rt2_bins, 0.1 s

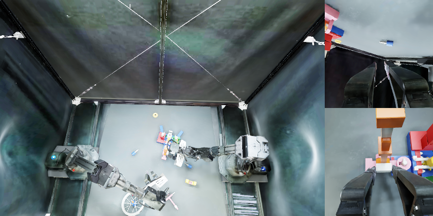R 62 -60 58, 16 72 -68, 97 -23 -1, 23. L -54 54 101, 73 30 -61, -54 80 -25, 13. Camera -202 5 1269, 43 -2 -90, 2 -100 3

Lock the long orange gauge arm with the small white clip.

0 128 128 128 128 128 128 110 128 128 128 128 128 128 200
